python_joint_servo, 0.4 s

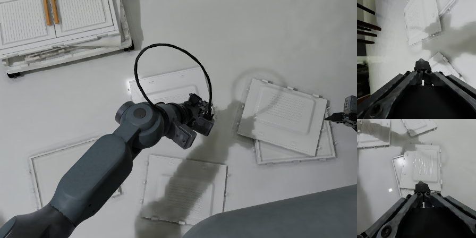R joints -81 29 20 79 10 6 -52, 309 -397 117, 23 49 -84, 92 -38 3, 0. L joints 43 -65 27 -84 48 -7 36, 414 -94 120, 28 -64 -72, -58 49 -65, 0. Camera 107 59 1182, 26 -5 -96, -20 -98 0
right.servo_j([-1.416, 0.509, 0.356, 1.386, 0.169, 0.111, -0.914])
right.gripper.move(0.000)
left.servo_j([0.753, -1.137, 0.474, -1.470, 0.844, -0.121, 0.620])
left.gripper.move(0.000)

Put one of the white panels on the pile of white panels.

right.servo_j([-1.318, 0.615, 0.301, 1.154, 0.141, 0.205, -0.916])
left.servo_j([0.657, -1.374, 0.603, -1.083, 1.023, -0.232, 0.378])
